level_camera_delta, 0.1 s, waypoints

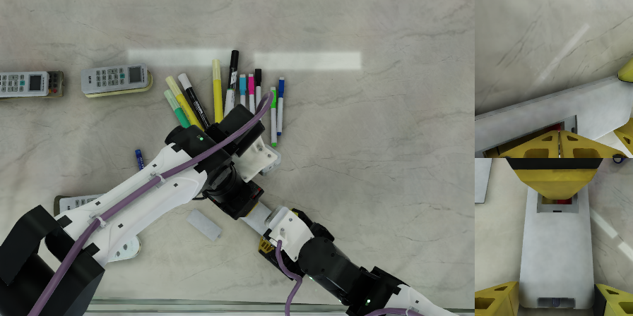R 57 834 34, -57 67 47, 64 0 77, 44. L 2 818 80, 34 91 -24, 67 -41 -62, 0. Camera 847, -1 98 20, 100 1 0

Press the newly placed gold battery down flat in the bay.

R499499500500501499490 L484508499498498510500
